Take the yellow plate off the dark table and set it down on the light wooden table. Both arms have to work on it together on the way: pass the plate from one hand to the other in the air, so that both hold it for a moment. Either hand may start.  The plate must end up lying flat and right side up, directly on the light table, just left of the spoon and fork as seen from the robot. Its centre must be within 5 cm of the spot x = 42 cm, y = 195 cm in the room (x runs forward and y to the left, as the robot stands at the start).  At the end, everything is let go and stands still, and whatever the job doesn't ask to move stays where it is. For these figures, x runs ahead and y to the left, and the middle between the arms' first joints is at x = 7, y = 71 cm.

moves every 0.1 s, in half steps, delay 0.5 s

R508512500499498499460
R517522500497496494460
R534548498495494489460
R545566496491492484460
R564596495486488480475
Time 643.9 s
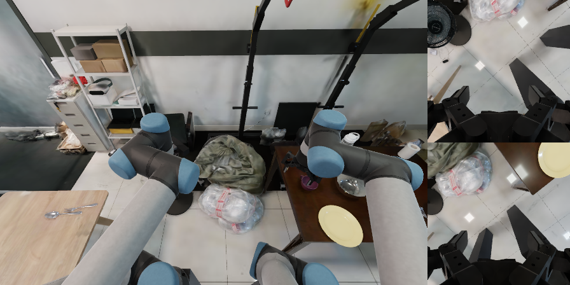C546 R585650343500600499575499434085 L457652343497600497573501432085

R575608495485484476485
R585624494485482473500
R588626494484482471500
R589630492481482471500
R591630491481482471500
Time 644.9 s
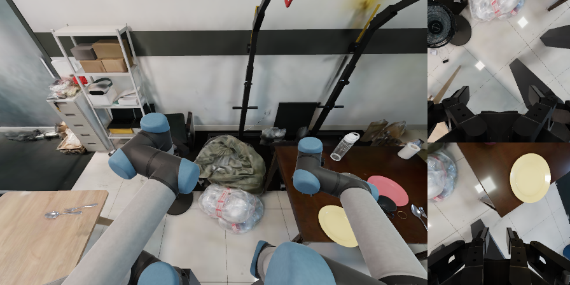C546 R611685343531594487580467451026 L457652343497600497573501432085

R575612489482484475500
R561592489486488480500
R553580491488490484500
R540560493490492487500
R533550494490492490500
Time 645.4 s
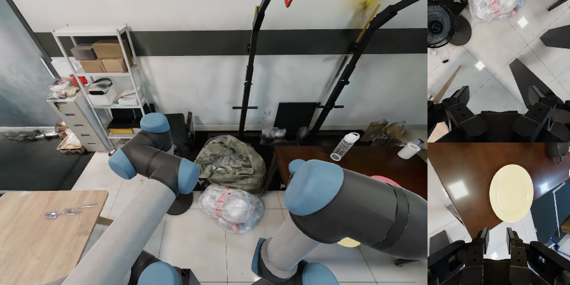C546 R633716343556581483575441469026 L457652343497600497573501432085

R520530495494496494500
R513522496496498496500
R506510497
R502506496
hold
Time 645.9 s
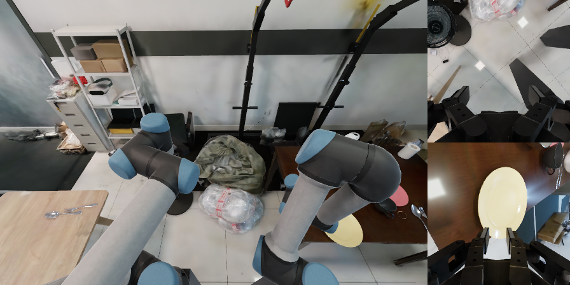C546 R644731342567572482569430480026 L457652343497600497573501432085

hold
hold
hold
R500512497
R501522499
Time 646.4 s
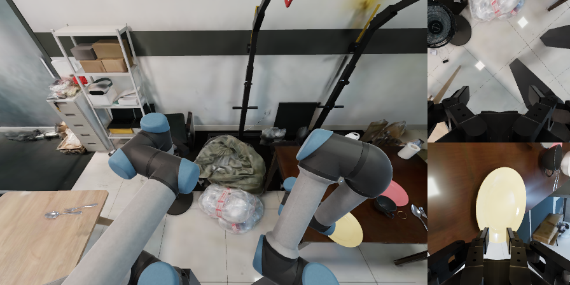C546 R647735342570569481567428482026 L457652343497600497573501432085

R504544502
R506558503
R506570503
R506570503
R507570504
R507570504
R514558500
R520546498
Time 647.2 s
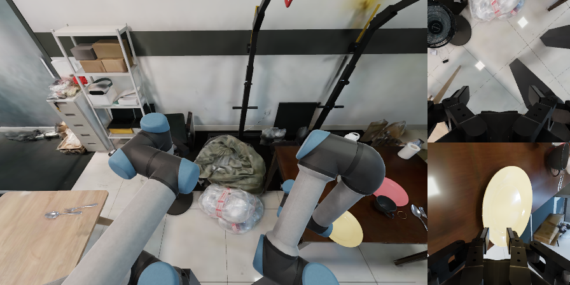C546 R647744342570569481567428482026 L457652343497600497573501432085

R528526495
R530516494
R530506494
R528506492
R524504494
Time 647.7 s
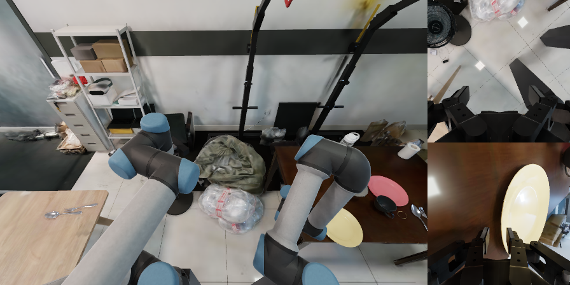C546 R650758342570569481567428482026 L457652343497600497573501432085

R521504493
R516502496
R514504498
R507504499
R503504500
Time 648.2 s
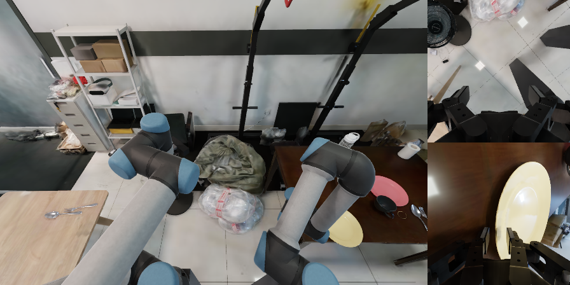C546 R656760341570569481567428482026 L457652343497600497573501432085

hold
hold
hold
hold
hold
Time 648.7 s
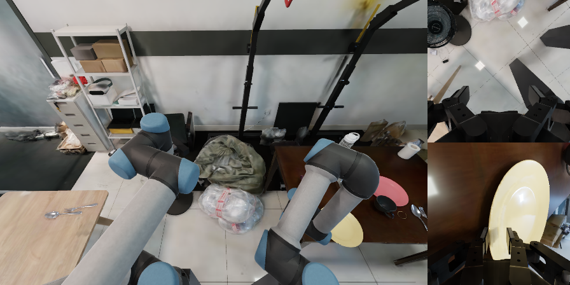C546 R659760340570569481567428482026 L457652343497600497573501432085

R500500500501500501474
R500500500501500501474
R500498500500500500476
R500498500500500500490
R500498500500500500489
R500500500500500500489
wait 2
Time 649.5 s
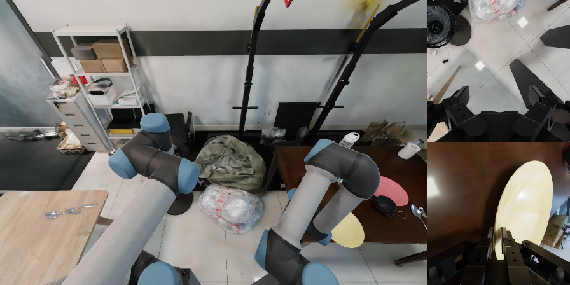C546 R659760340569570481567428482011 L457652343497600497573501432085

hold
hold
hold
hold
R500498500500500497490
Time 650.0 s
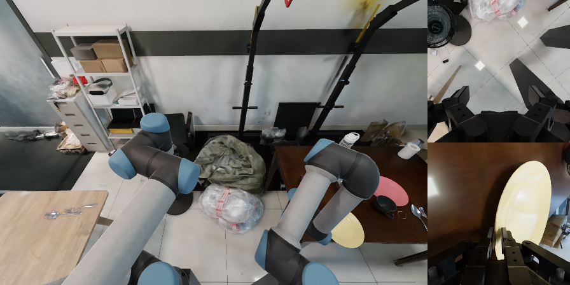C546 R659760340570569481567428482011 L457652343497600497573501432085

R499494501499500496490
R497486500497500489490
R496478501495500483490
R494460503494498473490
R493446504491498467491
R491426503492496469493
R490414504492494472494
R491416503495494477495
R491424503495494480495
R494446500498496486495
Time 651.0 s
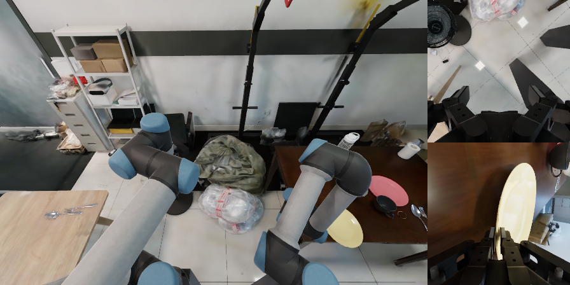C546 R658754341578559479557419485007 L457652343497600497573501432085

R496460501499496490495
R499480501
R499490499
R500496497
R500496497
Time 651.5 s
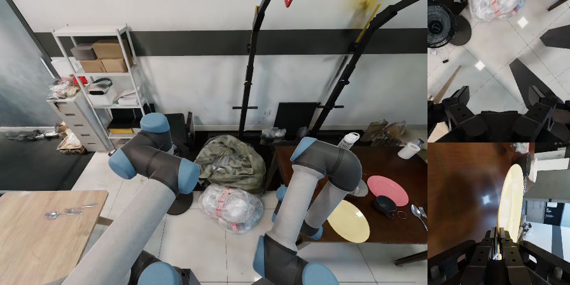C546 R656737341589541481540409492006 L457652343497600497573501432085

hold
hold
hold
hold
hold
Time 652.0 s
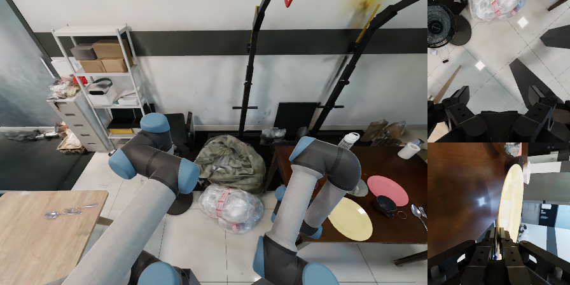C546 R656735342590539482539408492006 L457652343497600497573501432085

R487496507500496500495 L500506503500496497460
R474494513500490500495 L503512506500492494460
R447490526500478500495 L504524513500486486460
R428486535500468500495 L507532519502480482467
R400482548501456499495 L506546527503472475483
R383482556501450499495 L511552531504466472493
R365482562501442499495 L509560536504462466500
R360482561500440500495 L510562537502462465500
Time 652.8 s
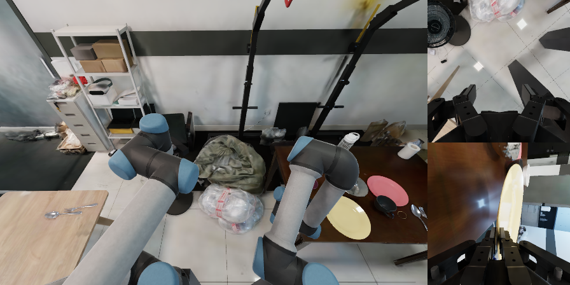C546 R652733343591539486539408494006 L458654343500600497576498435051

R356484560500438500495 L510564537504460463500
R357486559500440500495 L510562537502460465500
R354488556501438499495 L510562537504460463500
R356490551500438497495 L509562538502462465500
R353494546500438497495 L510562537504460463500
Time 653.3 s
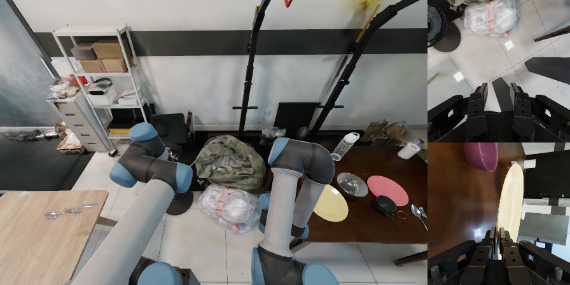C546 R626728356590538523537407508006 L460666350523597503587481455034

R355496544499440499495 L508562537502460465500
R352500541500440500495 L508562537504460463500
R352500539501438499495 L509562538502460465500
R352500536501438499495 L510562537502460465500
R352502536501438499495 L509562538502460465500
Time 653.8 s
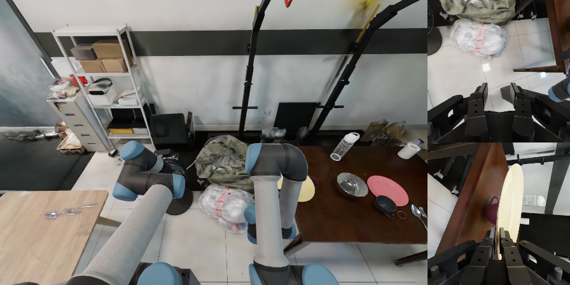C546 R593725368569536562528407523006 L462680359547587516588456482034

R352504536501438499495 L508564537504460463500
R351502534503438500495 L508564537504460463500
R352502533501438499495 L508564537501460463500
R351502532501438499495 L508562537502462465500
R362500532501442499495 L506558536501464466500
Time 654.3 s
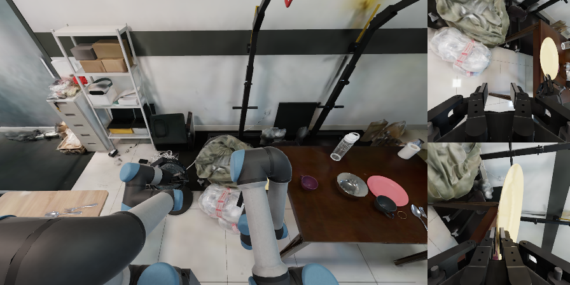C546 R560724377533536587514407533006 L464694367561571536574433506034

R371498529503448500495 L506554533504466469500
R393498524503456500495 L505544528502472473500
R406498520503462500495 L504540524503476477500
R429500515500472500495 L504528518502482484500
R444498514500478500495 L504524516502484487500
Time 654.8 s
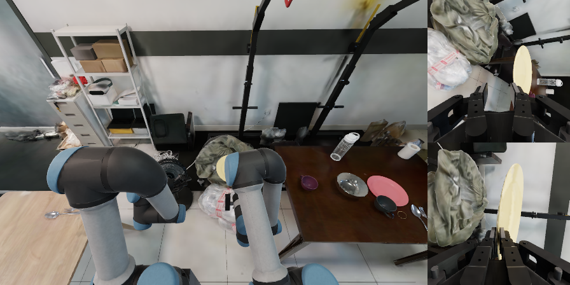C546 R528725384489534593497406534006 L466708375564552557548415523034

R464498509500486500495 L503514511500490492500
R474498508503488500495 L500512508500494494500
R487498504 L501504504
R493498504
hold
